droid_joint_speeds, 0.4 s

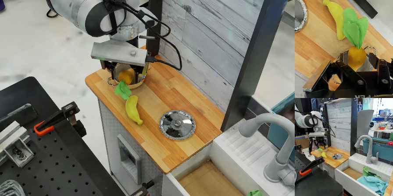R joints 40 60 -15 -99 24 152 -34, 547 250 42, -5 -5 -100, -70 71 0, 62. Camera 193 -365 853, 35 50 -79, 82 -57 0

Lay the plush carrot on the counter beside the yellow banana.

[0.00, 0.00, 0.00, 0.00, 0.00, 0.00, 0.00, 0.27]
